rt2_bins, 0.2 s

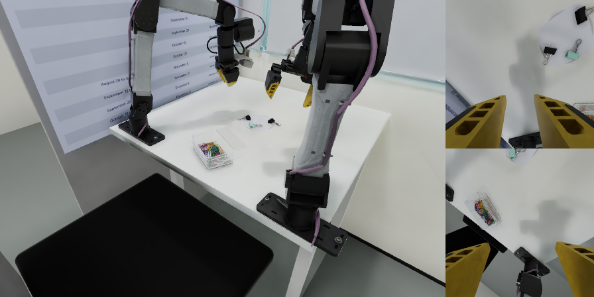R 197 -146 197, -10 24 -97, 62 -74 -25, 94. L 320 170 139, 13 2 -99, -45 -89 -7, 38. Camera -410 -424 471, 63 53 -56, 65 -76 0

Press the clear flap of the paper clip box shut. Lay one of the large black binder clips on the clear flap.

0 120 148 119 137 136 145 0 132 110 113 130 137 117 152
